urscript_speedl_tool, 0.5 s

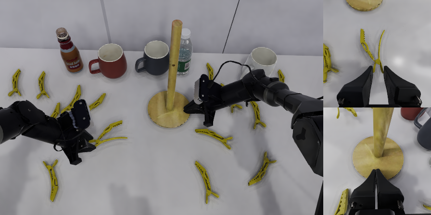R 95 672 413, -72 69 9, 9 -3 100, 0. L -184 654 290, 44 88 15, 37 -2 -93, 23. Camera 695, 2 85 53, 100 -2 0

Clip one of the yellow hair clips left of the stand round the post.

speedl(in_tool([0.000, 0.000, 0.000, 0.01, 0.00, -0.01]), a=5) # right
rq_move(255) # right
speedl(in_tool([0.112, 0.060, 0.059, 0.30, -0.01, -0.57]), a=5) # left
rq_move(255) # left
